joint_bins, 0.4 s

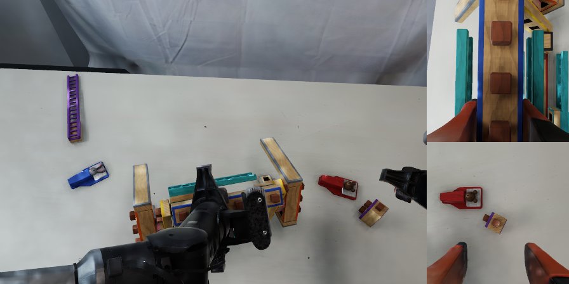R joints -11 67 -51 -1 55 8, 262 -354 221, 43 -12 -90, -32 -95 -2, 44. L joints -63 90 -65 40 52 -8, 223 -11 212, 63 -18 -76, -78 -18 -60, 31. Camera -7 -9 758, 55 3 -83, 5 -100 0

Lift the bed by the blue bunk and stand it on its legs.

128 128 128 128 128 128 116 120 126 124 142 140 124 0
